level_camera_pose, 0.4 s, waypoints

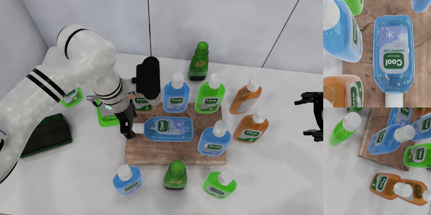R 292 479 238, -14 90 41, -26 -43 86, 57. L -78 643 299, 13 99 6, -1 6 -100, 50. Camera 764, 0 88 48, 100 0 0
R573620310486590541474457586057 L480661325513599506499506400050

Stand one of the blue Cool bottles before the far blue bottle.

R573620310486590541473457586056 L482662328513599508499508400050
